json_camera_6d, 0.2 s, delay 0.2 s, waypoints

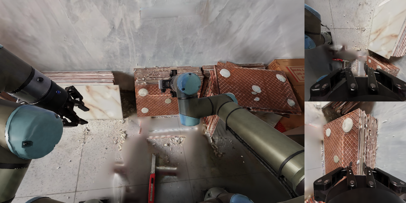R 104 -100 782, -8 -14 99, -4 -99 -14, 40. L -242 50 500, 27 46 85, -8 -87 49, 46. Camera 869, 4 -50 -87
{"right": {"position": [0.104, -0.100, 0.782], "rotation": [-0.996, 0.052, -0.077, -0.041, -0.989, -0.142], "gripper": 0.040}, "left": {"position": [-0.242, 0.050, 0.500], "rotation": [-0.960, 0.198, 0.200, -0.076, -0.867, 0.493], "gripper": 0.046}}

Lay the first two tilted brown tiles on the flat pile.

{"right": {"position": [0.101, -0.097, 0.792], "rotation": [-0.996, 0.049, -0.075, -0.038, -0.989, -0.143], "gripper": 0.041}, "left": {"position": [-0.243, 0.050, 0.499], "rotation": [-0.957, 0.201, 0.207, -0.075, -0.866, 0.495], "gripper": 0.046}}
